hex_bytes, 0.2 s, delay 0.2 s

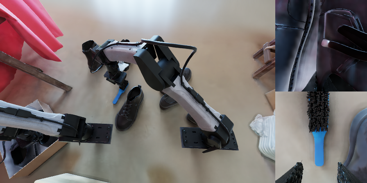R -135 592 361, 0 100 -2, 90 -1 -43, 43. L -531 647 74, -27 96 -9, 66 25 71, 6. Camera 705, -4 89 46, 100 4 0

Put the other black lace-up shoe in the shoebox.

7F78018078008008008978017FC8028068067FFFFF
